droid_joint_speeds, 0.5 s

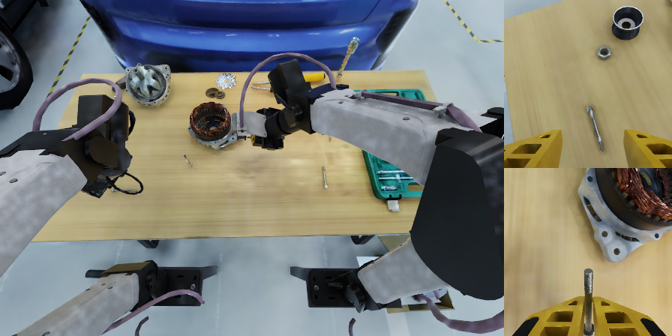R joints 24 105 70 -29 -22 -68, 365 1 89, 23 52 -82, 95 4 30, 4. L joints 4 72 47 -49 -41 -60, 232 358 140, 16 68 -72, 95 -30 -7, 42. Camera 59 5 557, 41 0 -91, 1 -100 0

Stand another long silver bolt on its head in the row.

[0.19, -0.12, -0.52, 1.07, -0.06, 0.85, 1.00, -0.05, 0.54, -0.17, 0.31, -0.16, -0.62, 0.64]
